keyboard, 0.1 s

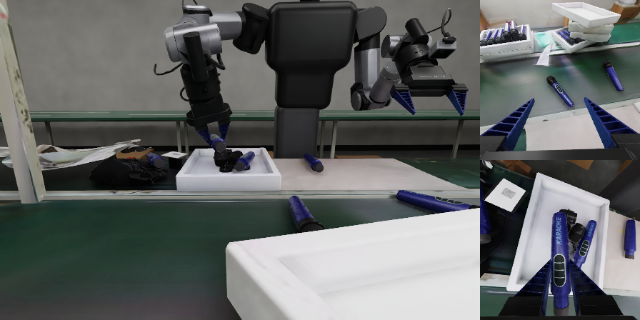R -71 141 747, 9 86 50, 95 -23 22, 34. L 476 43 620, -12 60 -79, -99 -1 15, 103. Camera 262, 0 26 97, 100 0 0

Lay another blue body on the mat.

R> d12 r3 w5 e1 x34
